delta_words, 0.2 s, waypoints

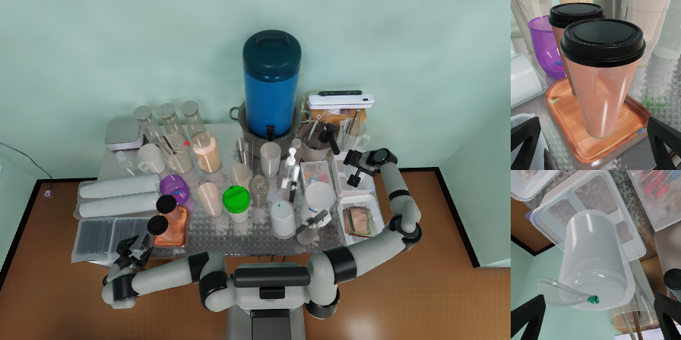R 434 1068 617, 17 93 34, -87 -2 49, 89. L -510 1217 320, 54 26 80, 83 0 -56, 89. Camera 1353, -2 87 49, 100 2 0

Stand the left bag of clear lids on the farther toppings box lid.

R right 2 up 13 near 8 tipnear 1 tipright 1 open 1 L right 0 tipaway 0 open 1
